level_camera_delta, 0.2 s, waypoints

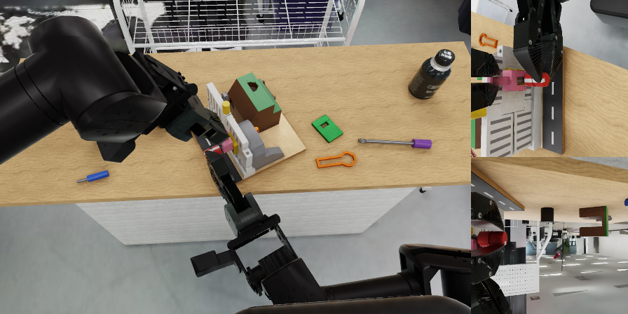R -51 651 328, -47 1 88, -1 -100 0, 19. L -24 593 353, 45 86 23, -46 1 89, 9. Camera 827, 0 89 45, 100 0 0

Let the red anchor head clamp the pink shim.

R495498495500498501481 L500509499500500500491
